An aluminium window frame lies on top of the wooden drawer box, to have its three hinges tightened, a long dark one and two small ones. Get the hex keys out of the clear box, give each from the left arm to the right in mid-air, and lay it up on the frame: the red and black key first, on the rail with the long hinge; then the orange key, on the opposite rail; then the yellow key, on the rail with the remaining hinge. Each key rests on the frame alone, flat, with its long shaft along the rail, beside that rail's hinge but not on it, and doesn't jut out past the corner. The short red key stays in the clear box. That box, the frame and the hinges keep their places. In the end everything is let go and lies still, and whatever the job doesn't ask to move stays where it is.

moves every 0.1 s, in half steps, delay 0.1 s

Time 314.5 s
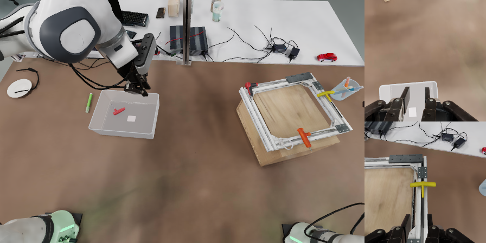C565 R665629327486582556597501523030e623551186 L468626339525597493483497402027e377552249

done
